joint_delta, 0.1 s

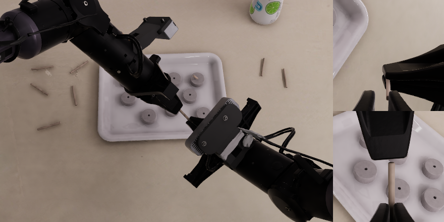R joints 45 97 -23 0 -33 -14, 260 -55 102, 61 57 -55, 76 -61 22, 2. L joints -31 113 -79 -48 63 36, 284 -13 131, -23 -65 -72, -57 -51 64, 12. Camera 6 -1 696, 42 -1 -91, 4 -100 3

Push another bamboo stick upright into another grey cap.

R500499494507500496498 L487503508485489507499
